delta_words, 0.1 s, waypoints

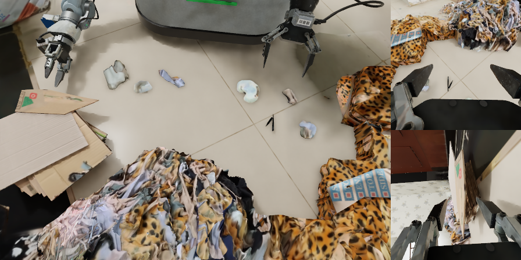R -440 671 473, -11 10 -99, 0 99 11, 56. L 242 526 405, -21 57 -79, -97 -2 24, 101. Camera 752, 2 91 41, 100 -3 0

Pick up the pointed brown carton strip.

R left 2 down 1 near 28 tipaway 0 open 1
